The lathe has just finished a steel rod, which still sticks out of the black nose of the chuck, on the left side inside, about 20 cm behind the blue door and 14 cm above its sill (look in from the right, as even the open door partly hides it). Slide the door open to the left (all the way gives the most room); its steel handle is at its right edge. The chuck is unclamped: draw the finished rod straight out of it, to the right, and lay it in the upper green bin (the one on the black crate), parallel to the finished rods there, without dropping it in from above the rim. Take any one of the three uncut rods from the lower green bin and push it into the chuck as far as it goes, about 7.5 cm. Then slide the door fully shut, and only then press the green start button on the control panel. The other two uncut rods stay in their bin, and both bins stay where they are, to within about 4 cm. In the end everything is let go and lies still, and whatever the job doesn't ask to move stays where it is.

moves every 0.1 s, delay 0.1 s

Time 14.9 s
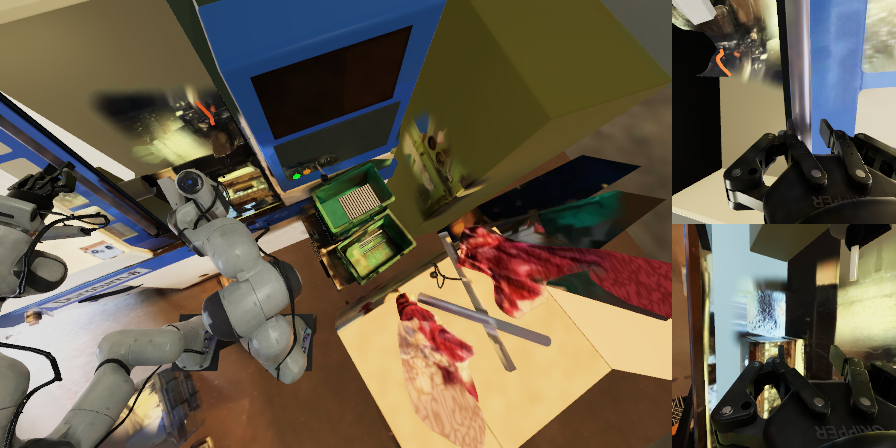C573 R357734358459585533464452580062e453645250 L317645334492534594400499491039e338649164

R498497503
R498497503
R498497503
R499497504
R499497504
R499497503
R499498502
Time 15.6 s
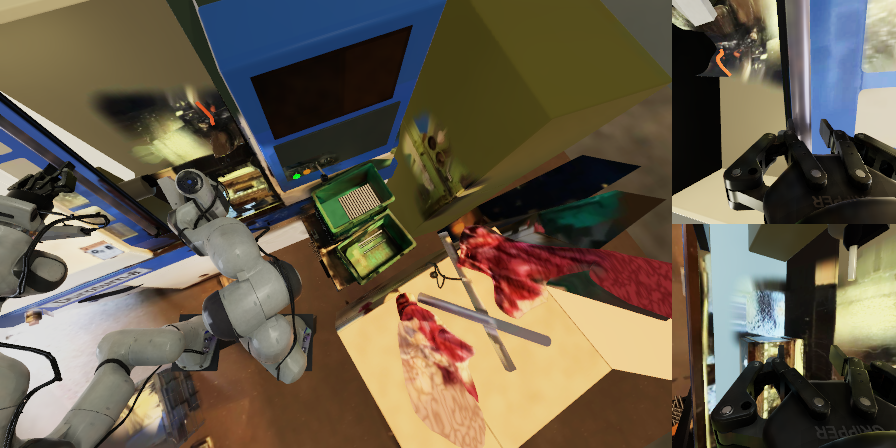C573 R357733358459585533465452580062e453645250 L317645334492534594400499491039e338649164

R499498502
R499498502
R499498502
R499498502
R499498502
R499499502
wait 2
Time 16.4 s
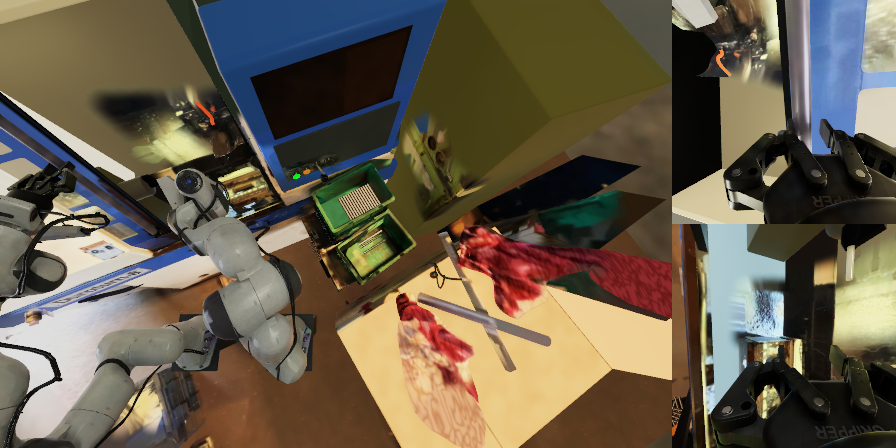C573 R357733358459585533465451580062e453645250 L317645334492534594400499491039e338649164

hold
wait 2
Re512505507
Re524512514
Re534518521
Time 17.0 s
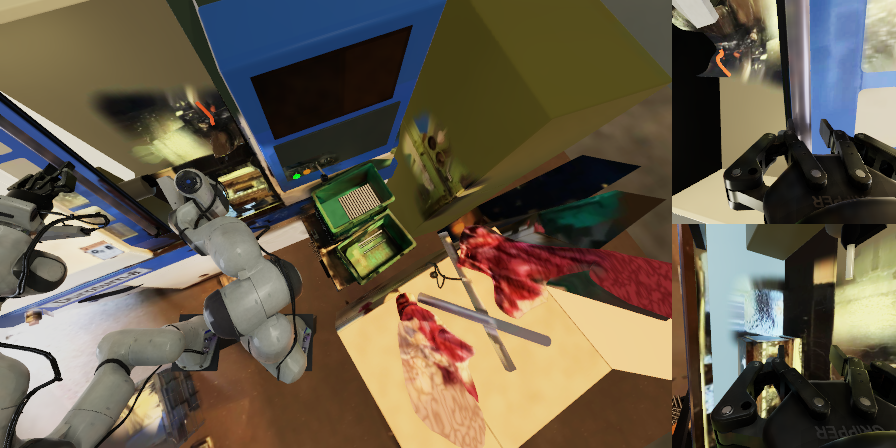C573 R357733359460585535465451580062e455647252 L317645333492534594400499491039e338649164

R500499498498499502500e542524525
R501498499497499503500e544528526
R500497499497499503500e544531527
R500497499497499503500
